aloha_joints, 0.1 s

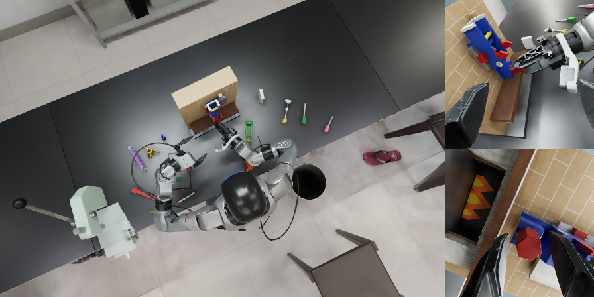R joints -47 -45 78 -27 -73 61 28, 348 -47 116, 94 31 -11, -3 42 91, 37. L joints -25 62 3 -27 -42 20 -54, 270 69 197, 32 -92 -21, -89 -21 -41, 81. Camera 17 69 1189, 20 -8 -98, -41 -91 -1
[-0.433, 1.087, 0.056, -0.475, -0.736, 0.343, -0.951, 0.99, -0.825, -0.782, 1.370, -0.478, -1.272, 1.061, 0.481, 0.45]

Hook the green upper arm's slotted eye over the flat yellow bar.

[-0.433, 1.087, 0.056, -0.475, -0.736, 0.343, -0.951, 1.00, -0.825, -0.780, 1.367, -0.476, -1.269, 1.064, 0.470, 0.46]
